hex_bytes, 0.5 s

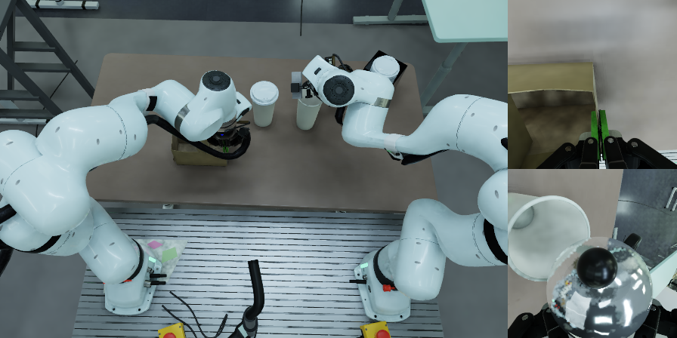R 239 963 769, 11 74 67, -12 -66 74, 73. L -86 1079 590, 0 100 0, 100 0 -3, 4. Camera 1164, 0 90 43, 100 0 0

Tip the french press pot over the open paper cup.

7EF80980A8178148076157E694C7FE800800800F34
